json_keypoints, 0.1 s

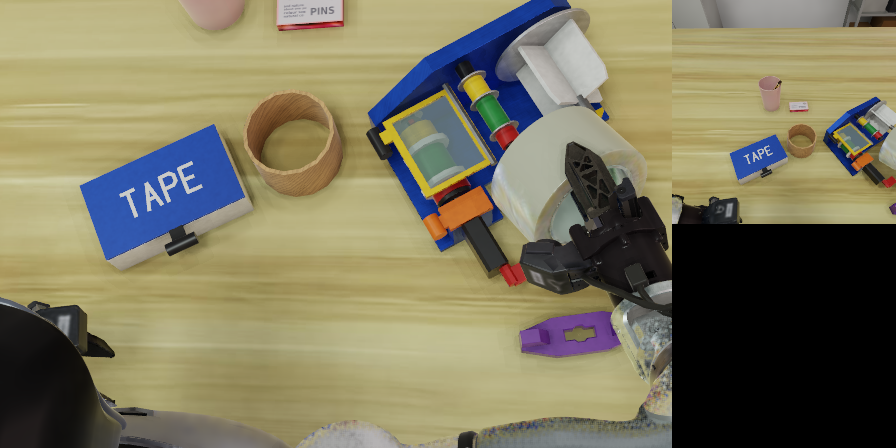R 284 -272 143, 90 33 -29, -22 -23 -95, 19. L 114 119 85, -5 -57 -82, 96 20 -20, 40. Camera 1 -204 877, 30 15 -94, 6 -99 -14
{"right": {"points": [176.6, -312.1, 178.2, 288.6, -267.6, 161.8, 279.7, -276.7, 124.4]}, "left": {"points": [119.2, 187.4, 183.3, 142.3, 124.6, 79.4, 85.2, 112.5, 91.0]}}

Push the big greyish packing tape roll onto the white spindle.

{"right": {"points": [177.2, -336.0, 161.2, 291.2, -298.4, 151.6, 289.0, -302.2, 132.1]}, "left": {"points": [119.2, 187.4, 183.3, 142.7, 124.5, 79.4, 85.0, 112.4, 91.1]}}
